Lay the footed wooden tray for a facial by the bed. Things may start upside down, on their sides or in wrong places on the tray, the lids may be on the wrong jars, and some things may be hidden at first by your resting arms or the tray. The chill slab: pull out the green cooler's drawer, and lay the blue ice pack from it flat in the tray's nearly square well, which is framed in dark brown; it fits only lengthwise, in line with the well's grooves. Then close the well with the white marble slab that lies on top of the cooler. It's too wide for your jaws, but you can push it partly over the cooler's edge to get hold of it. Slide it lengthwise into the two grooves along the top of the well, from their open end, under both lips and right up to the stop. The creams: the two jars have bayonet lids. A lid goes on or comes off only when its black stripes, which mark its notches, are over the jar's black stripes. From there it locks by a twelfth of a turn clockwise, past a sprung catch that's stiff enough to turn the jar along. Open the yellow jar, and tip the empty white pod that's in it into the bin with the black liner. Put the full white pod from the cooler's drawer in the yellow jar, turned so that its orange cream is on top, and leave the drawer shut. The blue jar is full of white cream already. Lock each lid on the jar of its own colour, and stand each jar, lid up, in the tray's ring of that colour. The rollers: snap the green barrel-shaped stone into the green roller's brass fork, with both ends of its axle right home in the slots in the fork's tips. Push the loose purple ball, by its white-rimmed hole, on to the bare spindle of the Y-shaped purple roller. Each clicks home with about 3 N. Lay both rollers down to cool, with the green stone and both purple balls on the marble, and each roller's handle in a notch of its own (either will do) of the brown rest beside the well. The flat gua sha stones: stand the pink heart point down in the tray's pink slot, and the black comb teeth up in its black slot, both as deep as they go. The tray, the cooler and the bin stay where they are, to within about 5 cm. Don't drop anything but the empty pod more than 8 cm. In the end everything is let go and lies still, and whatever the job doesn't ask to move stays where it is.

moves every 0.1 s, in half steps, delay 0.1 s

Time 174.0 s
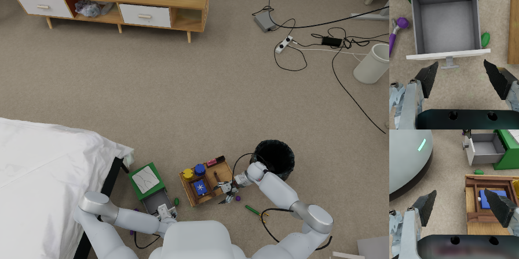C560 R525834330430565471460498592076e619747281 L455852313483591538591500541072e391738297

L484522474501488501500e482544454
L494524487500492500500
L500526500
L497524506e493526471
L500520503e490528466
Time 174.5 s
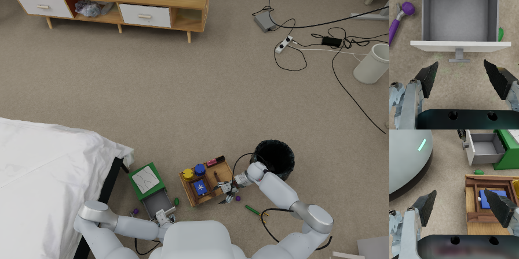C560 R525834330430565471460498592076e619747281 L452859307480591537587499549072e389747289

L497518500
L497516500
L498516504e496520474
L500516503e493524469
L496512501
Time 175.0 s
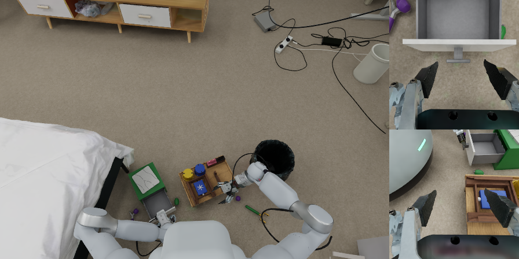C560 R525834330430565471460498592076e619747281 L452863308480591537587499549072e388752284

L497506500
L499502501
L499500501
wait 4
L489512521
L477524537
L463518555
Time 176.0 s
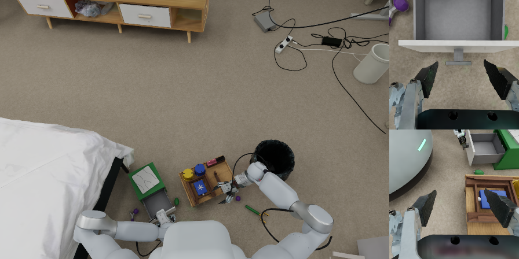C560 R525834330430565471460498592076e619747281 L451866310480591537587499549072e387753281

L459506565e481494479
L463498566e483494478
L463498566
L464498565
L460496572
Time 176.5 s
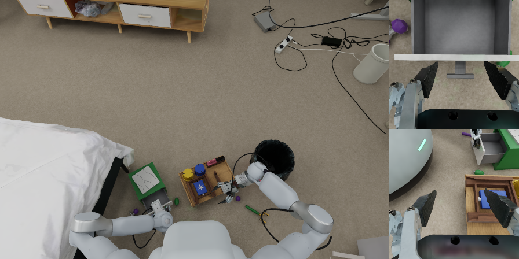C560 R525834330430565471460498592076e619747281 L443868323480591536587500549072e384751278

L469496552
L475496541
L480498537
L475496541e497500494
L479496536e497502494
